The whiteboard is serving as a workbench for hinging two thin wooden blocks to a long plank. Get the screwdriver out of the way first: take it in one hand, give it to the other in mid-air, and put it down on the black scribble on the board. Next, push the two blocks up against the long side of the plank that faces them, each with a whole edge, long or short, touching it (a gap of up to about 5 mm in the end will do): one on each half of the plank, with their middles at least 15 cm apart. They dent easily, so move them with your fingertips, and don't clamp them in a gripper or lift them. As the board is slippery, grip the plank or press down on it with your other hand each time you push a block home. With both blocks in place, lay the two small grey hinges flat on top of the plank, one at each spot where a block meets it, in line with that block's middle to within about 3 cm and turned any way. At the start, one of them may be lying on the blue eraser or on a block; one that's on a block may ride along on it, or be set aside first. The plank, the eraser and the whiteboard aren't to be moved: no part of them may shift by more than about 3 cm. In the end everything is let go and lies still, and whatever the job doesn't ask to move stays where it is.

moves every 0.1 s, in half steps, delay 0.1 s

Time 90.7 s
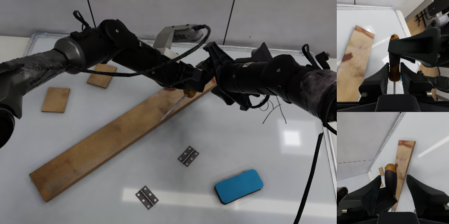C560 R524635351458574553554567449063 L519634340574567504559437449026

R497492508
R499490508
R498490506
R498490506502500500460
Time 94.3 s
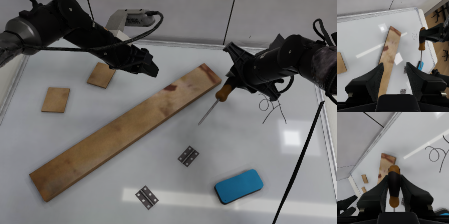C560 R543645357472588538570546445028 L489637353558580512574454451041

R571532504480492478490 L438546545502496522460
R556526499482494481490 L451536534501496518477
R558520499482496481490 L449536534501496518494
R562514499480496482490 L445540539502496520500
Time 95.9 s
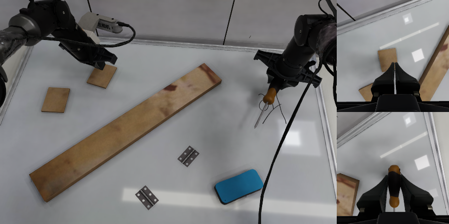C560 R575662364503599511585503447028 L456661376523595520590488457000

R526548494491498493490 L438538545504494522500
R522548494494498495490 L443536541504494520500
R518546495496498496490 L452532532501496516500
R514534497 L470520521501498512500
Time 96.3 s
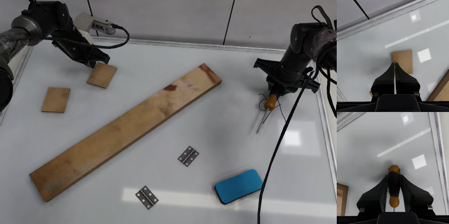C560 R577669363505600508585500448028 L447667383513597522591497459000

R511526493 L483510509500498506500
R509518489 L490504503
R509512489 L494502502
R509510489496500498523 L496502502
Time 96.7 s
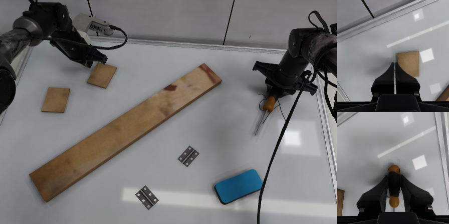C560 R577671364505599509585500448028 L446668384511597522591499459000

R509508489496500498523 L494502502
R509508489496500498519 L496502502
R509508489 L496502500
R509508489
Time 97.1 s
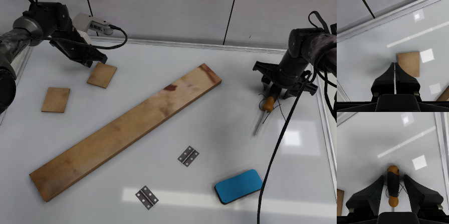C560 R577671364506599509585500448050 L445668384511597523592499460000

R507508491
R503506494
R502490500500500500500
R500474504504500500500
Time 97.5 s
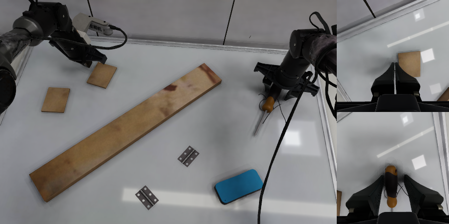C560 R578672363506599508585499448050 L445668384510597523592500460000

R487450511510500501500
R469428519516500503500
R471440516514502501500
R445458515510502505500
R423474512507504507500
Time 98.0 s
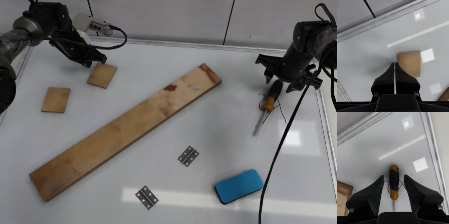C560 R576664365506599514585503448050 L445668384510597523592500460000

R415480511507504509500
R405480512509504511500
R401480514509506511500
R399480516509506513500
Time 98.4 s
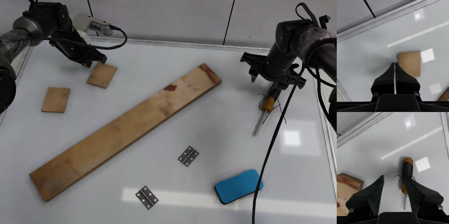C560 R564663366504599516585505447050 L445668384510597523592500460000

R395482517509506513460
R395486519509506515460
R395490517509508513465
R395492515507508513484
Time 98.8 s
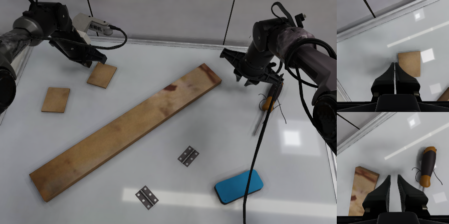C560 R549662368499598519583512445002 L445668384510597523592500460000

R393492515507508513500
R395492515507506513500
R399496512507506513500
R406498510505506514500
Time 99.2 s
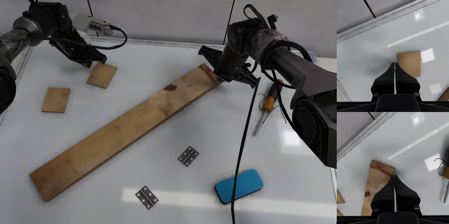C560 R534662369495597522580517443000 L445668384510597523592500460000

R418500509505504512500
R438510507505504510500
R454518508505504508500
R468516507503502508500
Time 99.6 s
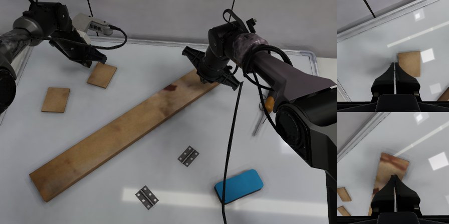C560 R526665370492597524579520442000 L445668384510597523592500460000

R476516506502502506500
R480512506502502506500
R482510505502500506500
R482516501
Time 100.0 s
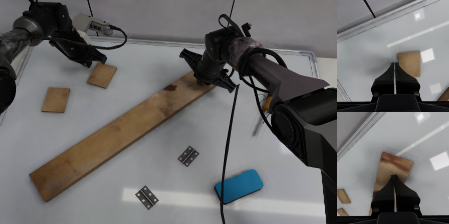C560 R525667371491596525578522442000 L445668384510597523592500460000

R484518499
R486524497
R486528495
R487528493
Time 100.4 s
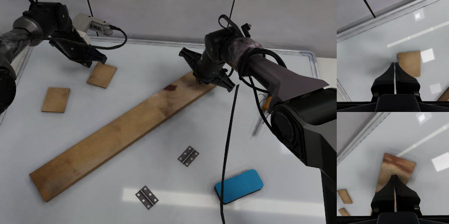C560 R524667372490596527578524442000 L445668384510597523592500460000

R487528491
R489528489
R489528487
R489528487
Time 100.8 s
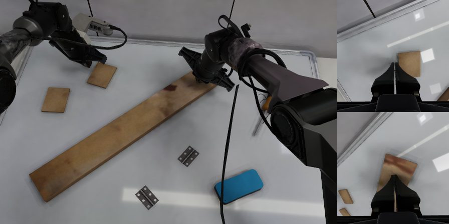C560 R524667373490596528578525442000 L445668384510597523592500460000

R489528487
R491526487
R493526487
R491532487 L500504500
R493536487 L500508500
R493536487494500500500 L498514500
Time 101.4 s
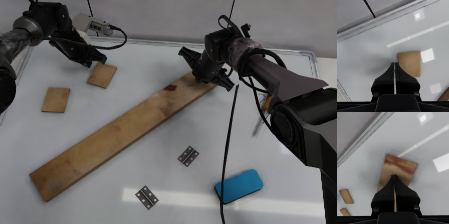C560 R524667373490595528578526443000 L445668384510597522592500460000

R493536485494500498500 L498520500
R495534482492500499500 L498522502
R494534480492500499500 L498520504
R494536480490500499500 L498516506
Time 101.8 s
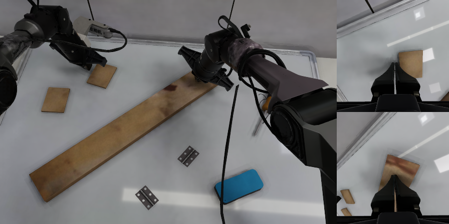C560 R523666374489595529578527443000 L445671383510597521592499460000

R494536480490500499500 L500510506
R494536480490500499500 L502506504
R494536480490500499500 L502502504
R494536480490500499500 L502502504
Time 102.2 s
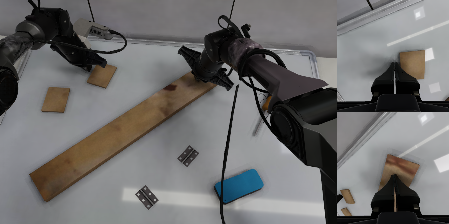C560 R523666374489595530578527443000 L444672383510597521592499461000

R494536480490500499500 L502500504
R494534480490500499500 L502500504
R494534480490500499500 L502500504
R494534480492500499500
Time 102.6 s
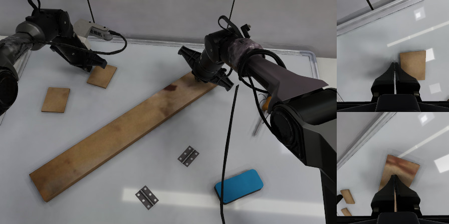C560 R523666374489595530578527443000 L444673383510597522592500461000

R494536480492500499500
R494536480490500499500
R494536478490500499500
R494536478490500499500
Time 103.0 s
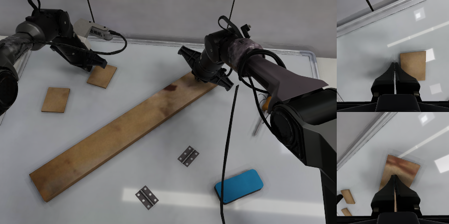C560 R523666374489595530578527443000 L444673383510597522592500460000

R496534478490500499500 L510496497
R496536478490500499500 L516494495
R496536478490500499500 L537496489500508500500
R496536478490500497500 L561496483500516502500
R496536478490500497500 L583494479500528502500
R496536478490500499500 L590496475502536500500
R494536478490500499500 L563496483500530500500
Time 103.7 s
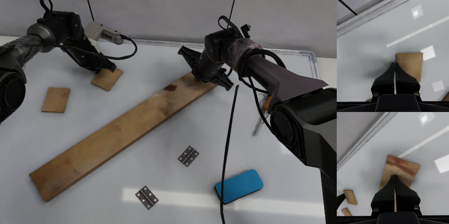C560 R523666374489595530578527443000 L455673380512597521586500450000

R494536478490500499500 L562494477500532500500
R496536478490500499500 L568492470500536500500
R494536478490500499500 L575492460500544502500
R494536478490500499500 L582492449498550500500
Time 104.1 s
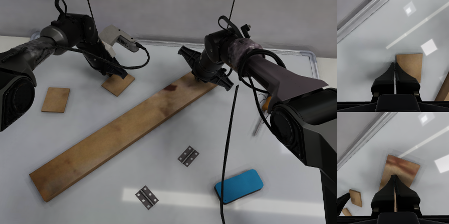C560 R523666374489595530578527443000 L464673377516597519575501434000

R496536478490500499500 L572492444498544500500
R496536478490500499500 L558492443498538500500
R496536478490500497500 L540492449498526500500
R496536478490500497500 L531492457500516500500
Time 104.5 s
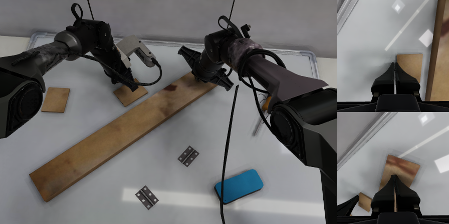C560 R523666374489595530578527443000 L473673369519597514560499420000

R496536478490500499500 L522492472502508500500
R494536478490500499500 L518492480
R494536478490500499500 L513492489
R494536478490500499500 L510492495
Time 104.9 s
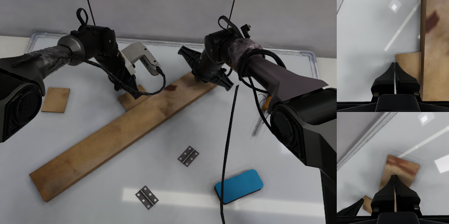C560 R523666374489595530578527443000 L475673365520597513556500417000

R494536478490500499500 L510492495
R496536478490500499500 L510492495
R496536478490500499500 L504486500
R494536478490500499500 L500478504
R496536478490500497500 L485462511500506502500
R496536478490500497500 L467446517500508504500
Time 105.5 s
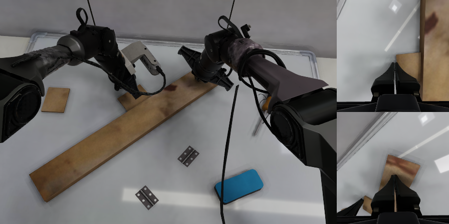C560 R523666374489595530578527443000 L476671365520597514555500417000

R496536478490500499500 L441448515501518508500
R494536478490500499500 L417456515503524512500
R494536478490500499500 L423472510503522512500
R494536478490500499500 L418482507501526514500
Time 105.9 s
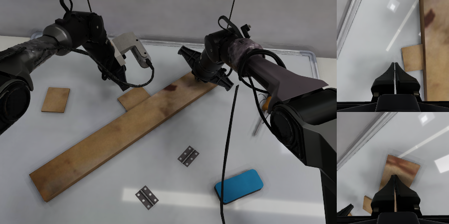C560 R523666374489595530578527443000 L466664368519597513546503411000

R494536478490500499500 L414492501501528514500
R494536478490500499500 L415496497499528516500
R496536478490500499500 L409498497499528516500
R496536478490500499500 L405498498499530516500
